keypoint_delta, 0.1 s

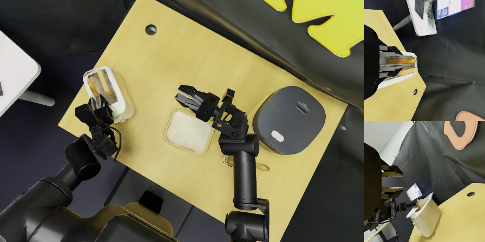R -1 685 149, -88 0 48, -29 80 -53, 31. L -330 813 153, -34 47 81, 92 0 39, 26. Camera 1029, 0 100 8, 100 0 0

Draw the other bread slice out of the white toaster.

R500500500501496502498503497 L491512522502498502494498498
